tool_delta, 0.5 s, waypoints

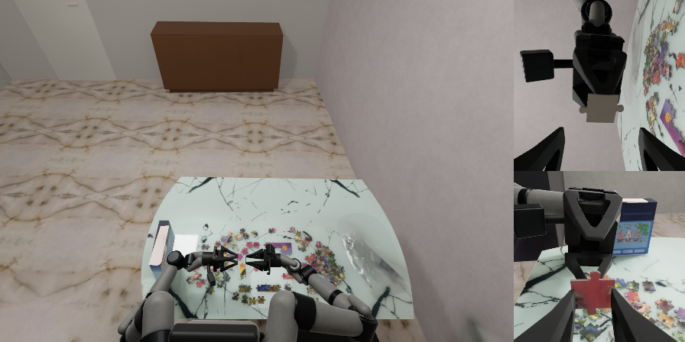R -1 1052 453, -100 5 2, 2 0 100, 27. L -57 1050 452, 100 4 1, -4 100 -9, 55. Camera 1245, 2 74 67, 100 -3 0

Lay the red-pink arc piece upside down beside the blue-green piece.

R505499503501505500495 L501497510502501500501
